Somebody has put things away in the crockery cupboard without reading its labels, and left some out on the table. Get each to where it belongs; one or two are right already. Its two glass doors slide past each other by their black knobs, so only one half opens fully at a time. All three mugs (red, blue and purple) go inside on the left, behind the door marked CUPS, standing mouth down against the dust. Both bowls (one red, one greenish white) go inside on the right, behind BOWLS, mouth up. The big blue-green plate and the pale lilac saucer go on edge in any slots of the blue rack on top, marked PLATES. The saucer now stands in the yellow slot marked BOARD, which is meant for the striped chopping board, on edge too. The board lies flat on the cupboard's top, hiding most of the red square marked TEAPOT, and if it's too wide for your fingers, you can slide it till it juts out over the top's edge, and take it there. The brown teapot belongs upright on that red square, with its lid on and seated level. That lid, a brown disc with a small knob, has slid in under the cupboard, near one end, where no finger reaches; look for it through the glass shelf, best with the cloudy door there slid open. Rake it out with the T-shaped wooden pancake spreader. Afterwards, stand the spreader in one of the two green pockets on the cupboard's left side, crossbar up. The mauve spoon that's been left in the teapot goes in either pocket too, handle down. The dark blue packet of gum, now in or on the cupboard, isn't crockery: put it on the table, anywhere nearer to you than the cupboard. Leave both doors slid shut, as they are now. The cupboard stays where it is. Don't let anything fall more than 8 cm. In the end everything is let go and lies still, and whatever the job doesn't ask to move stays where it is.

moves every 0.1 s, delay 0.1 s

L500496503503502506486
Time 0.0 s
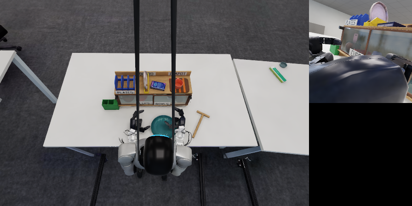C562 R529735355417477551555477580094e536743276 L489738349592478533462467586094e468739277

L499492506507504511486
L500483512513507523476
L500477515518509530481
L501473518522510537474
L500472518523509539481
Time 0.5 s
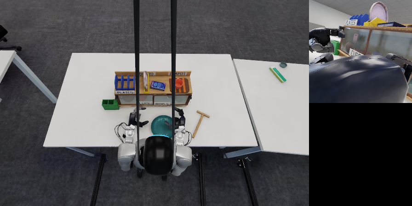C562 R529735355417477551555477580094e536743276 L490732354598500521483443581070e462740284

L499471519525507539474
L499470519526505539481
L498471518526503538489
L498471517526501537495
L496471518526500535500
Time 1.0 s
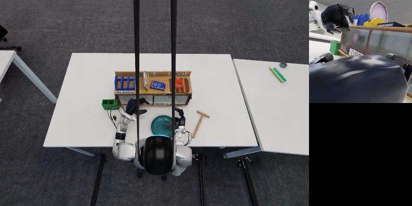C562 R529735355417477551555477580094e536743276 L491719361585549520533421551042e450735301

L496470518527499534500
L494468519528498535500
L494467519529497536500
L493466519530496537500
L493465519530495537500
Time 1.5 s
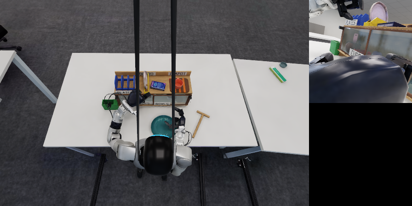C562 R529735355417477551555477580094e536743276 L491706369551572547575436517041e443723315

L491464520530494536500
L490464521529494535500
L489469523525494530500
L489473524521495525500
L490485523514496516500
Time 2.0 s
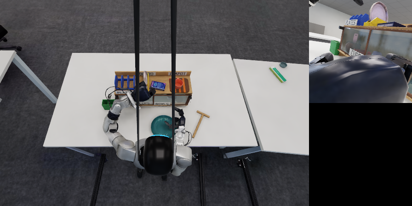C562 R529735355417477551555477580094e536743276 L490693376512560579598480500041e441708325

L491493522509496510500
L493495515505497504500
L495492508504497501500
L495490504503498498500
L496488503503498498500
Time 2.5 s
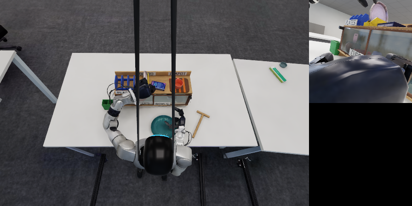C562 R529735355417477551555477580094e536743276 L489694382502554584600494501041e442704328

L496488502503498497500
L496488502503498497500
L496490502502498497500
L497493502
L498496501
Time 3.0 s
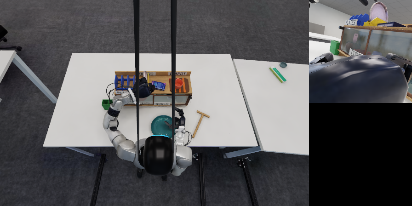C562 R529735355417477551555477580094e536743276 L488692383502552585600493502041e442703328

L499498501
hold
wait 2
L500504506
L500507512
L500510516
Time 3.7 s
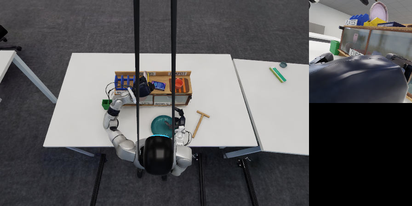C562 R529735355417477551555477580094e536743276 L487691384502551586600491503041e442703328

L501512516
L501510514
L501508511
L500505506501501501461
L501503502501501501461
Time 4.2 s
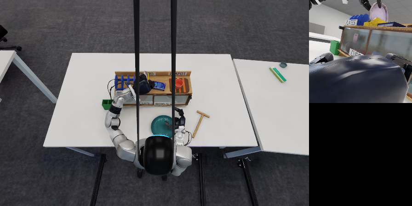C562 R529735355417477551555477580094e536743276 L487695390502552586600491503035e444703329

L502501500500501501474
L501501500500500500491
L501501500500501500494
L501501499500501500494
L501501499500501500494
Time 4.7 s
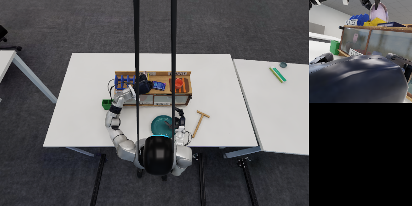C562 R529735355417477551555477580094e536743276 L487695391501551586600492503010e445703330

hold
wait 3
L501492500
L501483499
L501474499
L501470499
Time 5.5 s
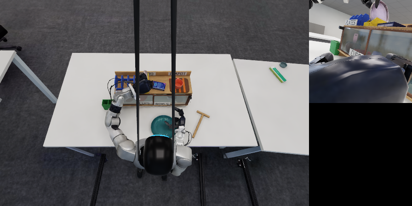C562 R529735355417477551555477580094e536743276 L487692391501551586600494503010e445701330

L502470500
L503471499
L495472499500499500495
L487472499501498502495
L465478500503494506500
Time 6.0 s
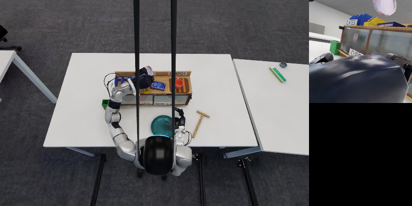C562 R529735355417477551555477580094e536743276 L487679390501550587600494502005e446692332

L451483500504492508500
L449493500504491509500
L456501500503491508499
L471509500502494506499
L481514500501496505499
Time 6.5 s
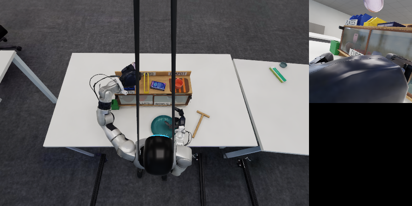C562 R529735355417477551555477580094e536743276 L468675390486544589599504513005e440686327

L492509501501498502499
L495501501
L497499501
L497498501
L497498501
L497499501
L497498501
L498499501
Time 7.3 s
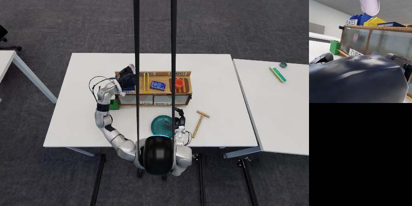C562 R529735355417477551555477580094e536743276 L465678390484543589599507515005e438688325

hold
hold
hold
L500493501501497502499
L499487502503494504499
L499499503502494505499
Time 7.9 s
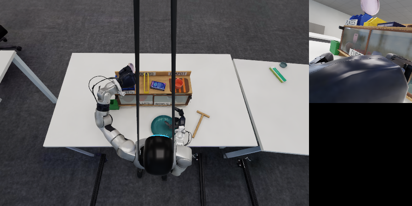C562 R529735355417477551555477580094e536743276 L465677391482542589598507517005e438688325

L499516504501495505499
L501530502500497503499
L503536500
L504533499
L504526499
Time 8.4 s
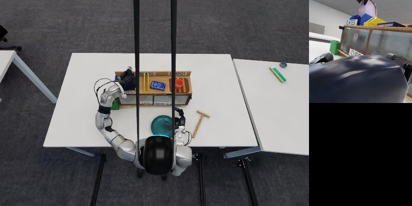C562 R529735355417477551555477580094e536743276 L463685392472541587596512525005e436693324

L504518499503501500499
L504514500
L503506500
L502503500
L502504500
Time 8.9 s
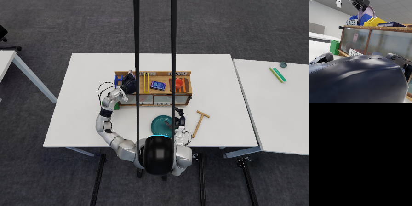C562 R529735355417477551555477580094e536743276 L464693392472538588596511525005e435699322

L502504499
L502504499
L502504499
L502503500
L501503500
L501503500
L501503500499501500533
L501503500499501500533
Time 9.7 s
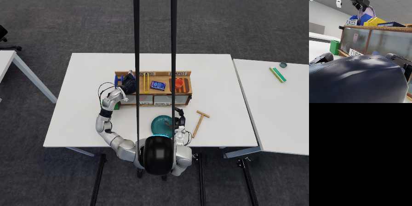C562 R529735355417477551555477580094e536743276 L464693392473538588596511525006e435700322

L500502500499500500524
L498496500501499500516
L498496500501499500512
L499496500501500500509
L499496500501500500507
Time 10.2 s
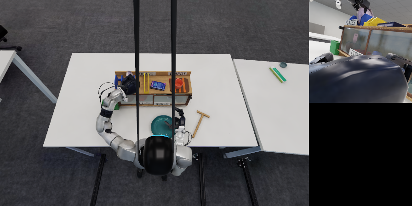C562 R529735355417477551555477580094e536743276 L465695392473540588596512524025e435700322

L500497500501500500506
L500498500501500500506
L500499500501500500506
L503495492500500500506
L506492484500500500505
L508493478499501499505
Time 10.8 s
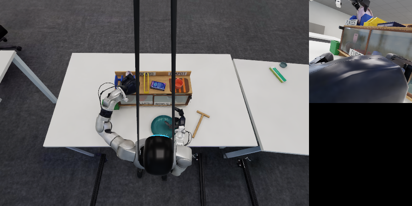C562 R529735355417477551555477580094e536743276 L464693391472538588596512525027e435700322

L509495477499502499505
L508492483499501498516
L508490488500500497516
L509485497499498493524
L510480502500497489520
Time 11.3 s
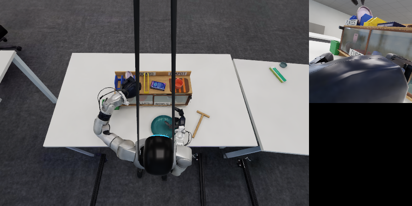C562 R529735355417477551555477580094e536743276 L467688383473538588596510526035e434699320

L515476515497496481526
L516477525494494475522
L521482534488491469527
L523490539482488467522
L525499537478487467517
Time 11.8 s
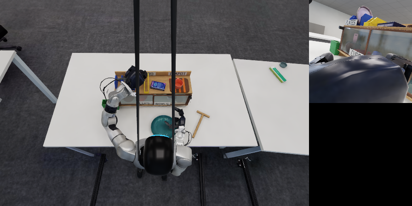C562 R529735355417477551555477580094e536743276 L477675392481551584592479533059e444695330

L524505534475486469512
L526516527472485469509
L528523522469484469508
L528531511466482470507
L528534504465481471506
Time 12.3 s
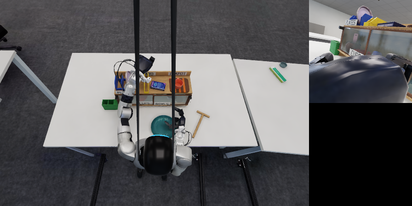C562 R529735355417477551555477580094e536743276 L491678404500585553565460564068e464689338

L531538493464482474506
L532540487464481476505
L531541480467482480505
L531541476470482484505
L523531482481487490505
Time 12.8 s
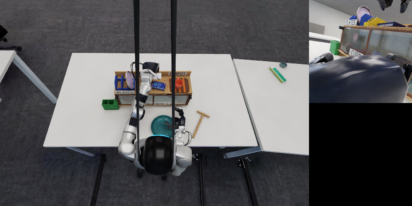C562 R529735355417477551555477580094e536743276 L504694400526596508534483592069e478687338

L515523490489492496505
L506512497496496500505
L504505499499499502505
L502499500502501503505
L503497500503501503505
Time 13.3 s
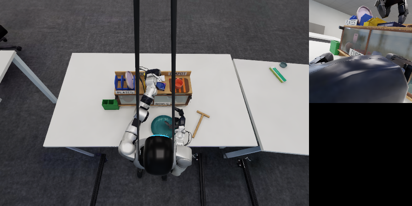C562 R529735355417477551555477580094e536743276 L510704395537593491520501598069e484689337

L503497499503501503505
L502498499502501503505
L502498500502502502505
L501500500501501502505
L500500500501501501505
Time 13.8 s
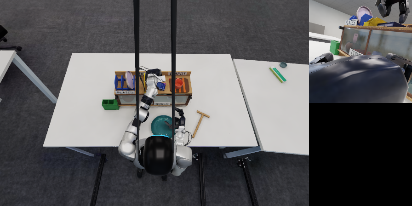C562 R529735355417477551555477580094e536743276 L511703395536593493521499598069e484689336

L500499500500500500505
L500499500500500500505
L499500500500500500505
L500500500500500500505
L500499500500500500505
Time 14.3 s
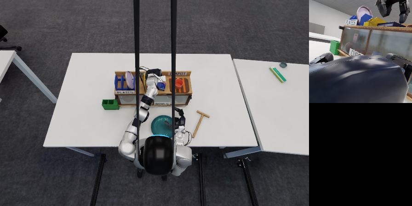C562 R529735355417477551555477580094e536743276 L511703395535593493522499598069e484689336

L499500500500499500505
L500500500500500500505
L500499500500500500505
L503511500500500500505
L507520500500499500505
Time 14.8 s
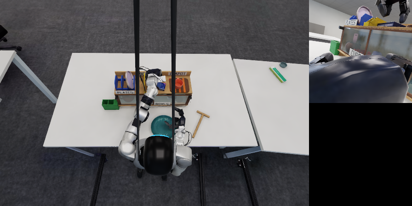C562 R529735355417477551555477580094e536743276 L511704395535593493522499598069e484690336

L510521500501499500505
L510517500501499500505
L505510500501500501460
L501505500501500501460
L499502500501499501460
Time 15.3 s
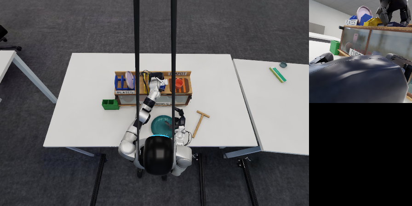C562 R529735355417477551555477580094e536743276 L515711394535593493522499598056e486694336

L500500501501499500460
L500501500500500500460
L500501500500500500460
hold
hold
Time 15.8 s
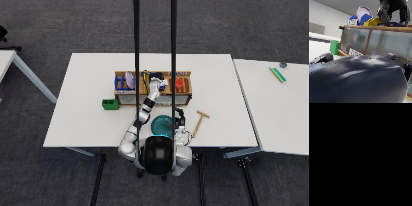C562 R529735355417477551555477580094e536743276 L515711395535593494521499598050e486694336

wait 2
L499490501
L499479502
L502470500501501502490
L504469497503502503490
L501474493504502504490
L497477490505501505490
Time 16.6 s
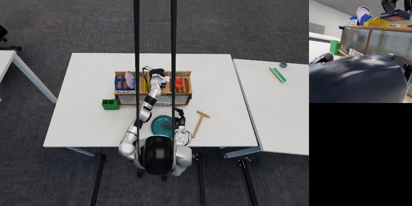C562 R529735355417477551555477580094e536743276 L516702394533594496522497597050e487686335

L491481487508499504490
L487485485508498502490
L485488483509497499490
L485489482510497498490
L483493481511497496490
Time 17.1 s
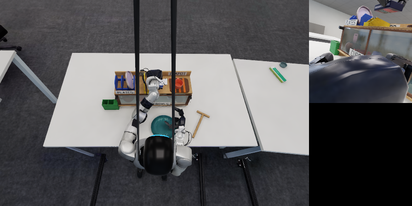C562 R529735355417477551555477580094e536743276 L510696388529596504521489597050e480696337

L481495480511497494490
L479499478511497491490
L477501477510496488490
L474508475509495484490
L471512473508494482490
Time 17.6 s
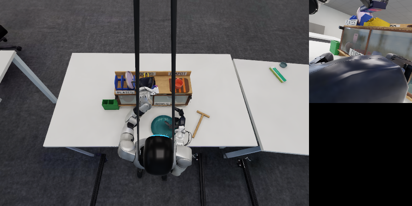C562 R529735355417478551555477580094e536743276 L500699379539590518513475596050e469709335

L465519471505492480490
L460523471504490479490
L455528470502487482490
L452530470501485485490
L449532471498482492490
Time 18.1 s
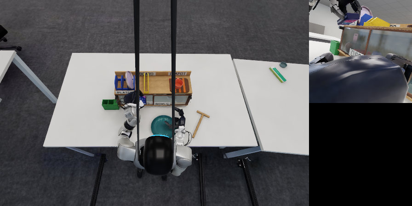C562 R529735355417478551555477580094e536743276 L482712366558577528491473596050e458727320

L448534471495482496490
L447535470492481501490
L447537469490481504490
L447537469487481507490
L447537468485482509490
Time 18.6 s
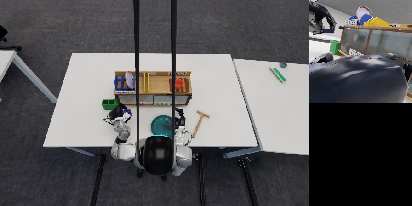C562 R529735355417478551555477580094e536743276 L461728354551579534465483592050e449736298

L447537466484483510490
L448539465483484510490
L461539474487489508490
L473540483491493506490
L488534492495496503490
